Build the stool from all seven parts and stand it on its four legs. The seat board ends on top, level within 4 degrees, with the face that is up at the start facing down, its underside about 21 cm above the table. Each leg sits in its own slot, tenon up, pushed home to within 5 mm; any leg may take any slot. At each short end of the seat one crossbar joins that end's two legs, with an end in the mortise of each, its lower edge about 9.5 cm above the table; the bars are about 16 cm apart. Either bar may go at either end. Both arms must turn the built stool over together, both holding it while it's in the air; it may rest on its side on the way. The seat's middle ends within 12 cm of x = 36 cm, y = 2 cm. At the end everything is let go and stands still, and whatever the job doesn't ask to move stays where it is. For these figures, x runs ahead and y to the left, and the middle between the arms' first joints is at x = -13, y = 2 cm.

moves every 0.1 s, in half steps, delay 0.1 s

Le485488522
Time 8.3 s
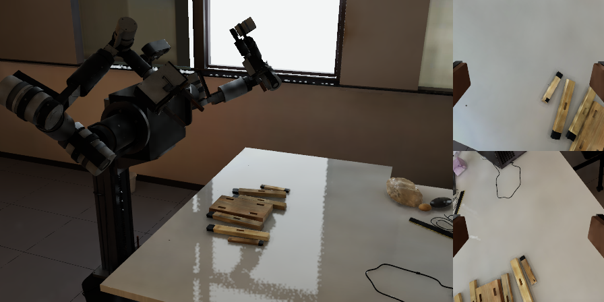C519 R477593591572564474439541432074e388575540 L548621808553583482516469406075e546610876

Le469474545
Le462470549
Le462468548
Le459468544
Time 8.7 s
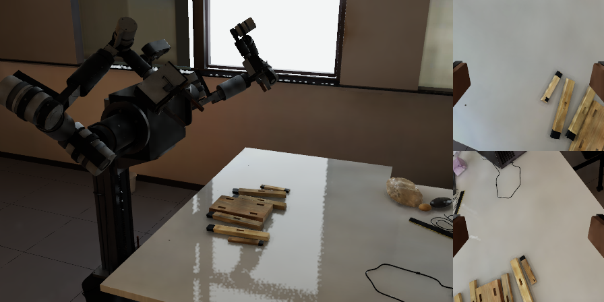C519 R477593591572564474439541432074e388575540 L548621807552583481516469406075e540605883

Le456466543
L499496503e446460551
Le440458553
Le436456553
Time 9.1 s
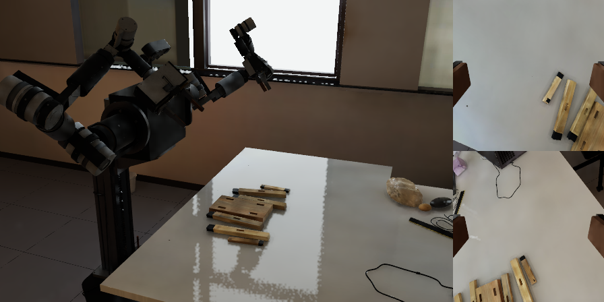C519 R477593591572564474439541432074e388575540 L548621807553583482516470406075e532598890

Le431454550
Le428452547
Le425450546
Le424450542
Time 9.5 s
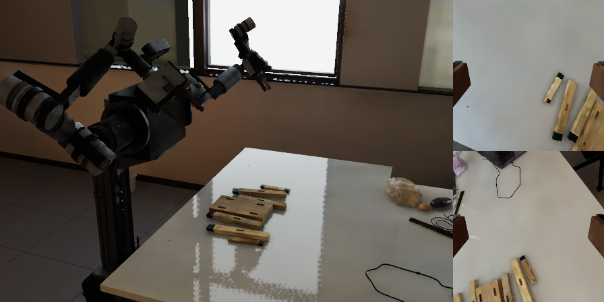C519 R477593591572564474439541432074e388575540 L548621807553583483516470406075e523591897

Le424450536
Le430456531
hold
hold
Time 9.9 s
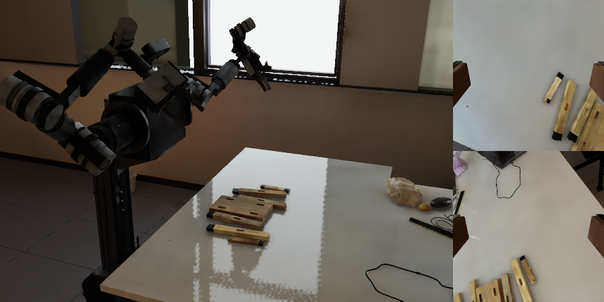C519 R477593591572564474439541432074e388575540 L548621808553583482516470406075e515585901

hold
hold
hold
L501504502
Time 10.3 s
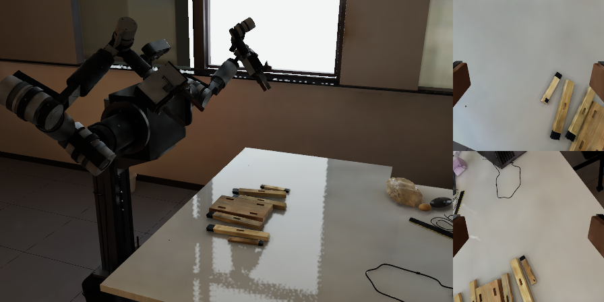C519 R477593591572564474439541432074e388575540 L548621807553583481516469406075e513584902

hold
hold
hold
hold
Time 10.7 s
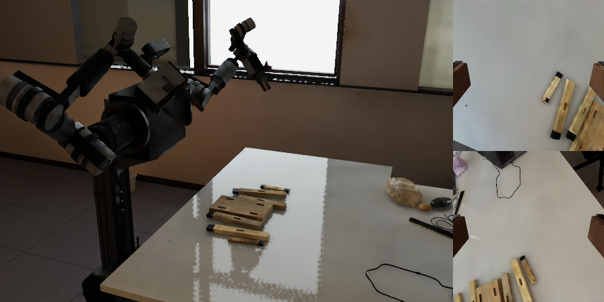C519 R477593591572564474439541432074e388575540 L548621808553583482516469406075e512584902

hold
L503502497
R503498501 L504502494503502501500
R510494503497498497500 L518512479510506509500
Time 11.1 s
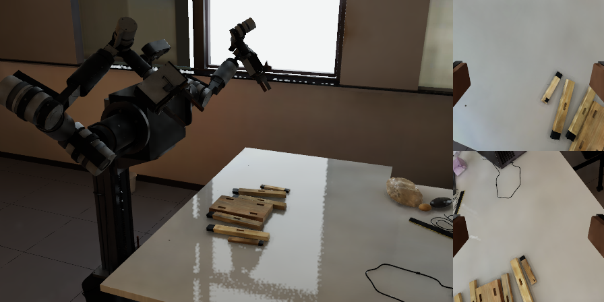C519 R477593591572564474439541432074e389575540 L548621807552583482515470406075e514582899

R516490503496494495500 L530522464514510514500
R530482506491490493500 L543544447518514521500e562484431
R541474509487488488500e498490507 L554562430520518527500e578486409
R556460514481484483500e501488508 L552584420521522531500
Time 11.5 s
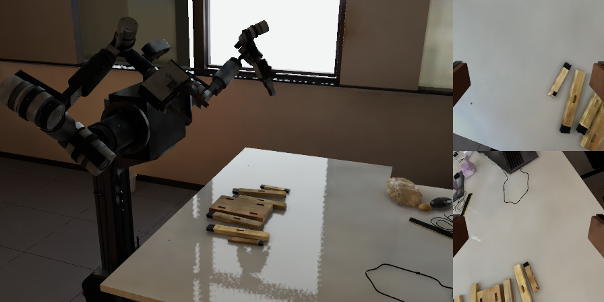C519 R484589593578557475447541426074e390574541 L557630795537592488508484402075e524579886

R565448517476480479500 L549596417521524531500
R577432526467476473500 L541612411519524529500
R585420531461472469500 L532622410519524529500
R586406544452470466500 L517636411518526532474
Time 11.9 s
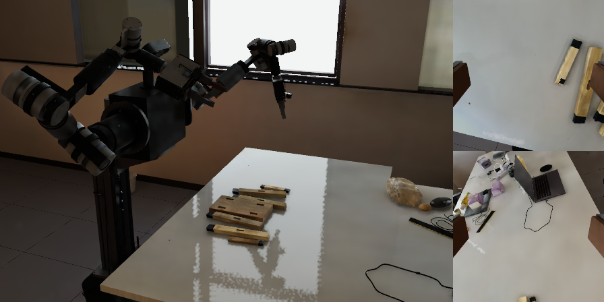C519 R501574598592534480470528409074e393572542 L567652777514599497491499400075e540582862

R585396555446470462500e526486514 L506648409513526531473
R574392569437470459500e523482517 L490656412511526532489
R562390578431472456500 L476662415511526532500
R544398588429476455500 L465648425508522527500
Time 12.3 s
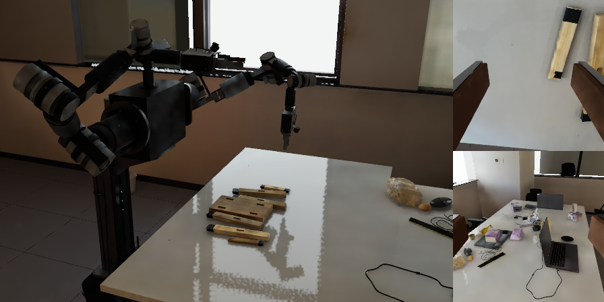C519 R518546615600491499497480402074e401569545 L564689755489599506469503405051e553599834

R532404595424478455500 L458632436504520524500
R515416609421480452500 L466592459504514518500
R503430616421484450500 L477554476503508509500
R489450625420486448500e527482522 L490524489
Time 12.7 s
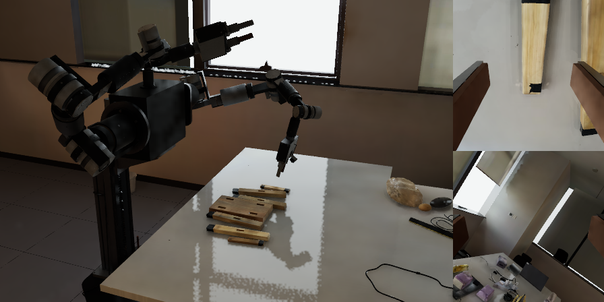C519 R521529637590464524493433426074e407568548 L558706747479597510460501408050e556610821

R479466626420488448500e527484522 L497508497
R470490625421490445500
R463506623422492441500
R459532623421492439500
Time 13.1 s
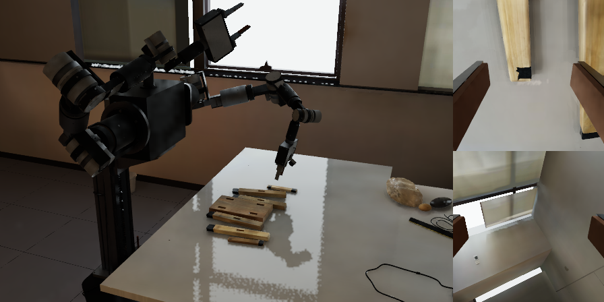C519 R512527668565455562456412483074e417568552 L558707747478597510460501408050e556612819

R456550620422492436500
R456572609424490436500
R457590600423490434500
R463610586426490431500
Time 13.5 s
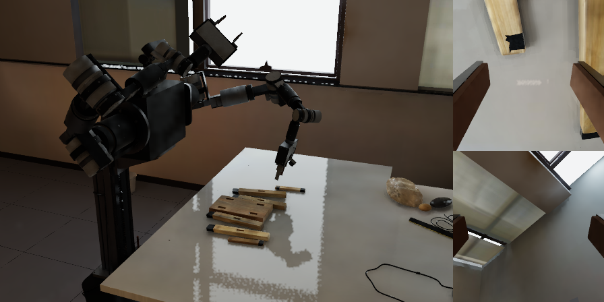C519 R504541689543471585421441519074e427572554 L558707747478597510460501408050e556612819

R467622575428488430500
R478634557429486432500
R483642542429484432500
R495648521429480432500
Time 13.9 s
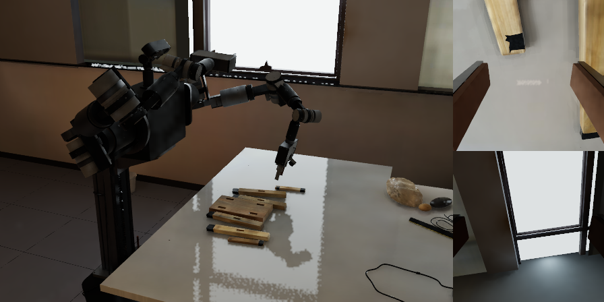C519 R498571702526505596403505526074e440582556 L558707747478597510460501408050e556612819

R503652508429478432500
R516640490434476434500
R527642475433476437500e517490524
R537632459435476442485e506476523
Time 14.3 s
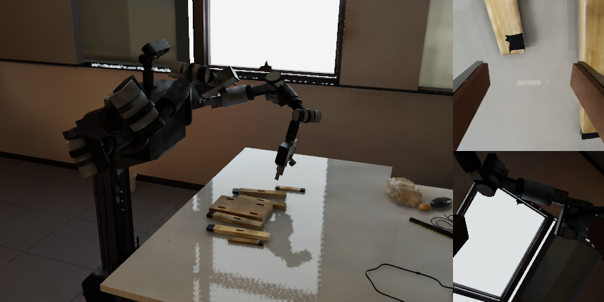C519 R501604700522545587420559490074e449586560 L558707747478597510460501408050e556612819

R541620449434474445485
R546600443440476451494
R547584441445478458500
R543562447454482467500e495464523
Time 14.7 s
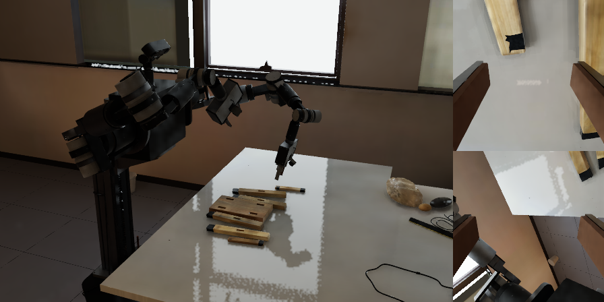C519 R512628686531573561454568443061e450581565 L558707747478597510460501408050e556612819

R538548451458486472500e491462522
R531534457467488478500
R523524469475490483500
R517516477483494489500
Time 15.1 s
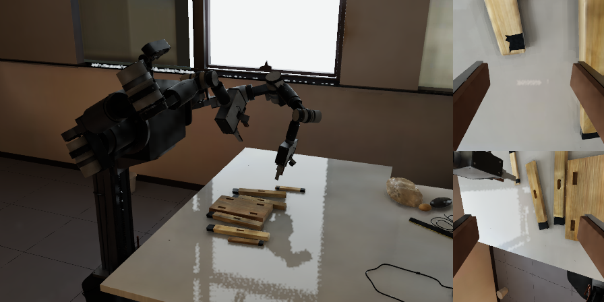C519 R518635678538579547469559426061e450577568 L558707747478597510460501408050e556612819

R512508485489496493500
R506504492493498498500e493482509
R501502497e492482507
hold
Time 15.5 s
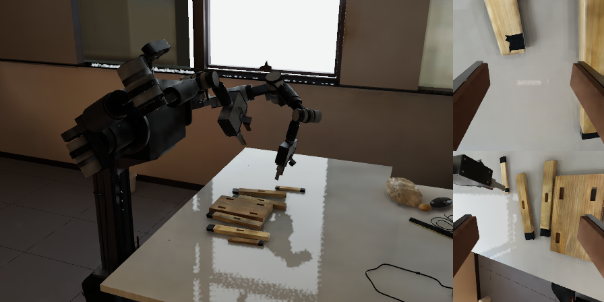C519 R520636676539581544472556422061e449575570 L558707747478597510460501408050e556612819

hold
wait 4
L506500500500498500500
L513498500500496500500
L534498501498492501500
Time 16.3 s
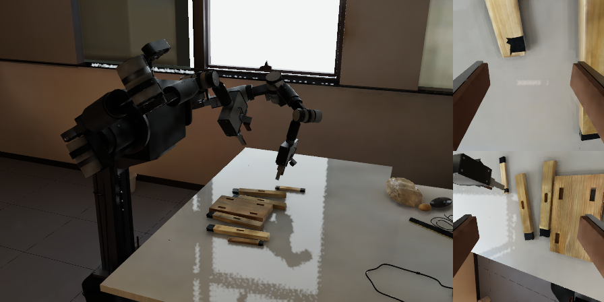C519 R520636676539581543472556422061e449574570 L559707747478597510461501408050e556612819

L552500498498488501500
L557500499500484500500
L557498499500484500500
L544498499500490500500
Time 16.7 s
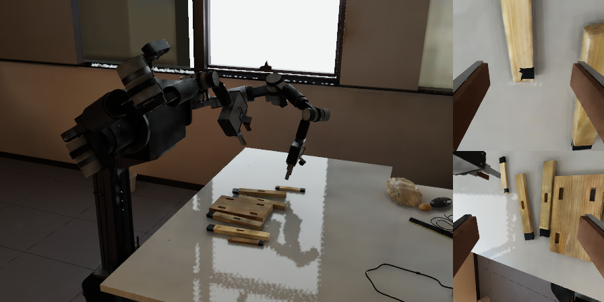C519 R520636676539581543472556422061e449574570 L572706747477597507471500404050e557614818

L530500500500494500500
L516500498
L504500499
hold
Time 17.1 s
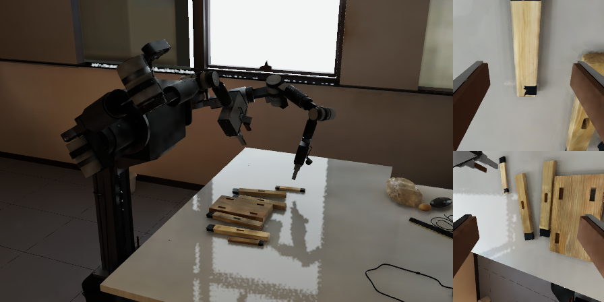C519 R520636676539581543472556422061e449574570 L576706746477597506474500403050e557616816

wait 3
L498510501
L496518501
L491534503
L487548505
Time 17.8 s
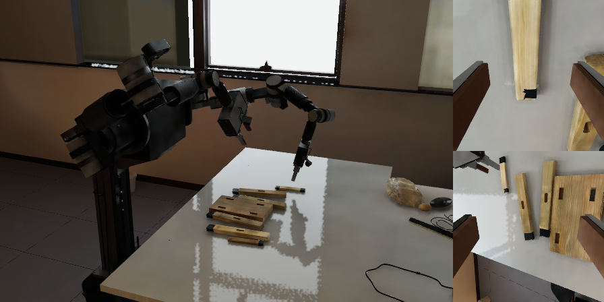C519 R520636676539581543472556422061e449574570 L574710747477597506474500403050e557618816

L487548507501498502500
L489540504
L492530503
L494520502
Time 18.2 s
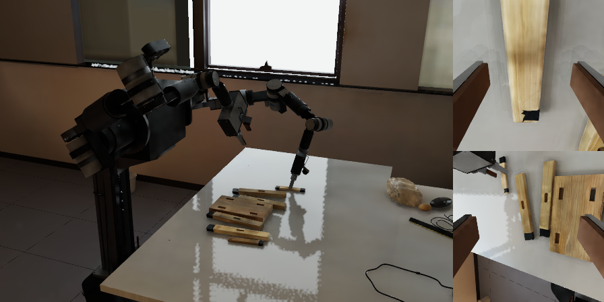C519 R520636676539581543472556422061e449574570 L572719747476597506475500403050e557622817

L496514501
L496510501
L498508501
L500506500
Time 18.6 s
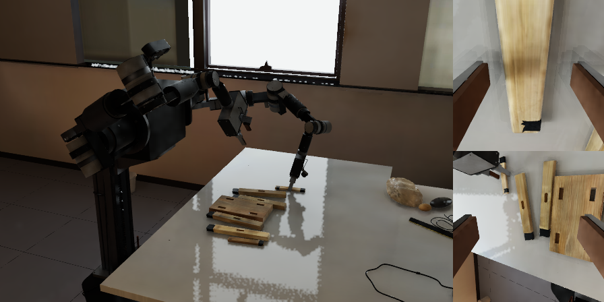C519 R520636676539581543472556422061e449574570 L571721748476597506475500403050e557623817

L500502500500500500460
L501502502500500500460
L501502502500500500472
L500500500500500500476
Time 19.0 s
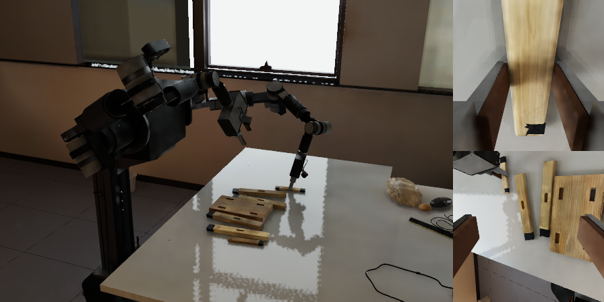C519 R520636676539581543472556422061e449574570 L572722748476597506475500403026e557623817

L500500500502500499476
L500500500502500499476
hold
hold
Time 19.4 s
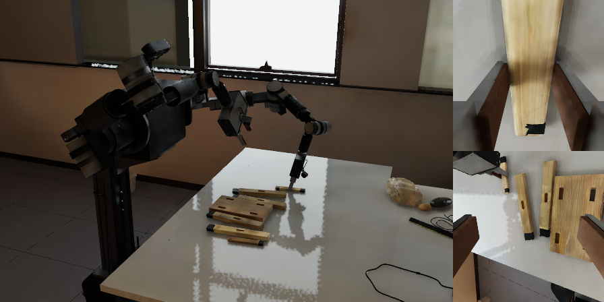C519 R520636676539581543472556422061e449574570 L572722748476597507475501403026e557622817

hold
L500496500
L500490500
L502470499
L502452499
L499438498497498499490
L499428498498496501490
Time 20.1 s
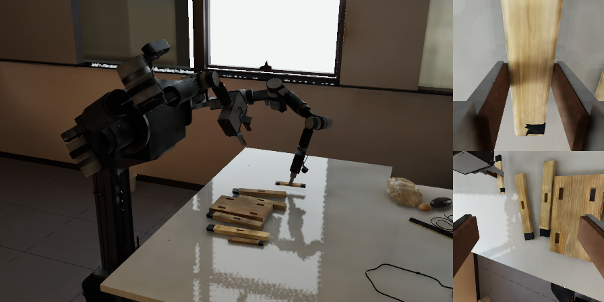C519 R520636676539581543472556422061e449574570 L571712748477597506475500403026e557618818

L499426498500488500490
L498426494500482500490
L495434493498474501490
L492444490498464501490
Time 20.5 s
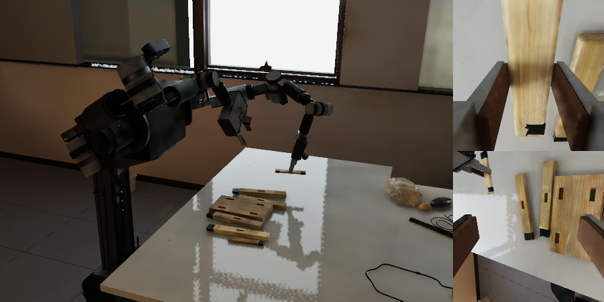C519 R520636676539581543472556422061e449574570 L571697747475597503490500401026e556610821

L487466488499454504490
L486482484498444507490
L481492481500432511490
L476496479499424515490
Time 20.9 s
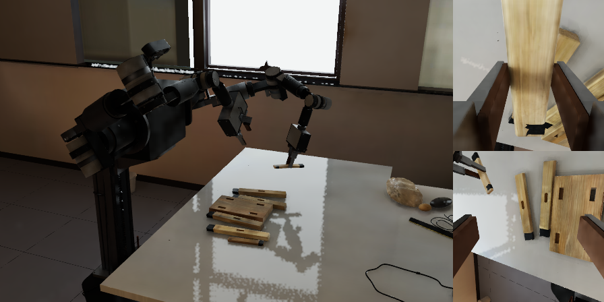C519 R520636676539581543472556422061e449574570 L567692743471595490534501406026e556607828

L472498476500418519490
L472500474502412525490
L472500474504414530490
L469498473505412537490
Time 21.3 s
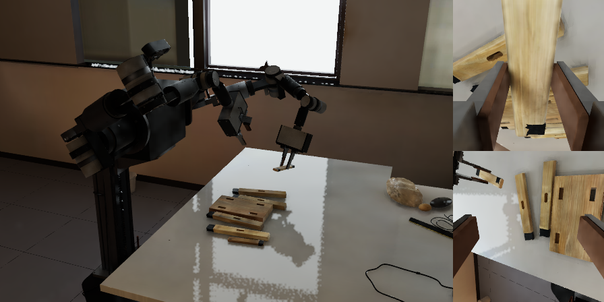C519 R520636676539581543472556422061e449574570 L561692737467590471584514447026e556608837

L468498471505412543490
L467498472506412547490
L467500473507416550490
L469500473509420554490
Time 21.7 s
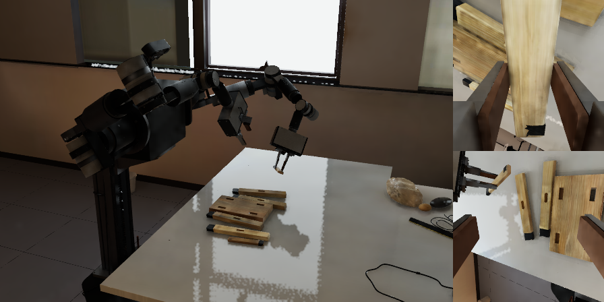C519 R520636676539581543472556422061e449574570 L554691730464579450588547511026e556610845

L467500473509424561490
L467498473509428562490
L469500473511430566490
L467500472508432571490
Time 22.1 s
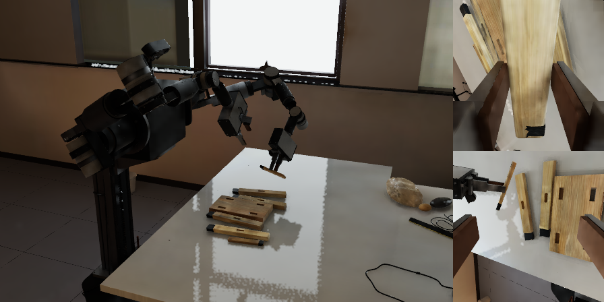C519 R520636676539581543472556422061e449574570 L547691723462565434536576554026e555614850

L467500472508438576490
L467500473509444578490
L470500475510448577490
L470500477508454576490
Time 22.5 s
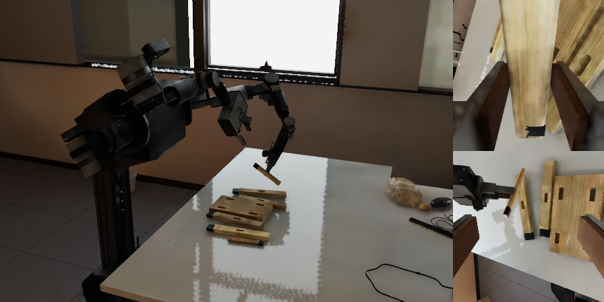C519 R520636676539581543472556422061e449574570 L540690717463547420463571560026e555623854

L473500478506462570490
L476502481506468566490
L481502483506474557490
L483502487503480550490
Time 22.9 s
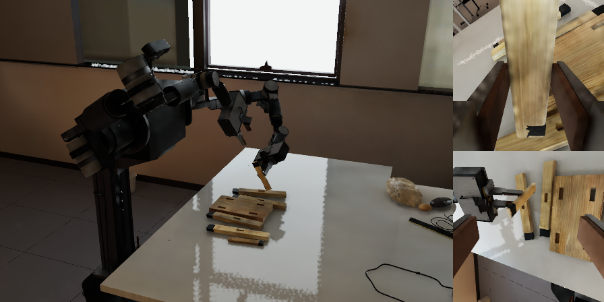C519 R520636676539581543472556422061e449574570 L536690713464533412420538547026e555633857

L488508489503484539490
L491516493503488531490
L494518496501494521490
L497518497501496515490
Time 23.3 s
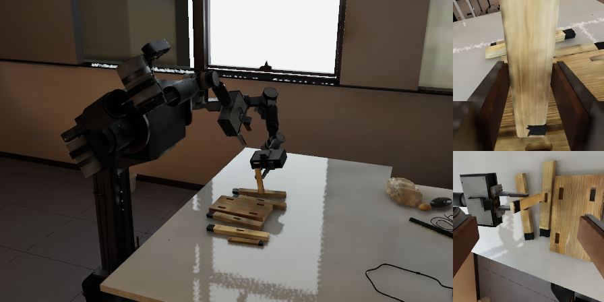C519 R520636676539581543472556422061e449574570 L534693711466526410410517539026e554641857

L497516499501498508490
L497514499
L500508500e497516503
Le496514506
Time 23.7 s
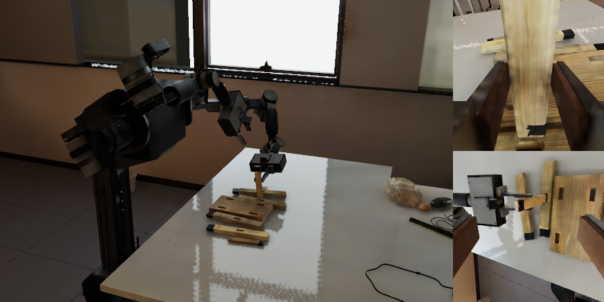C519 R520636676539581543472556422061e449574570 L533696711465525410409513539026e554644857

hold
hold
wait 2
L502504499
L503506501498498501490
